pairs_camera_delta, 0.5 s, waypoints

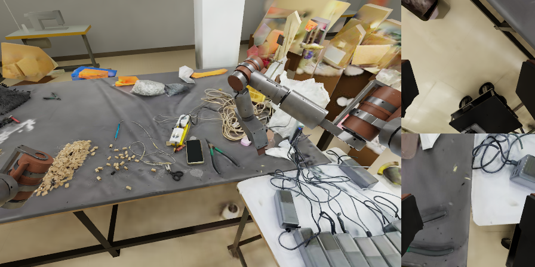R 208 40 717, 38 65 66, 25 62 -75, 72. L -724 247 532, 0 76 65, 63 -50 59, 72. Base. Camera 691, -1 -76 -65

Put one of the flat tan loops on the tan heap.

R: position x=+0 y=+0 z=+0 | L: position x=+0 y=+0 z=+0 rotation rx=+0.0 ry=-0.1 rz=+0.0 | base forward=+25 left=+1 turn_left=-1.2
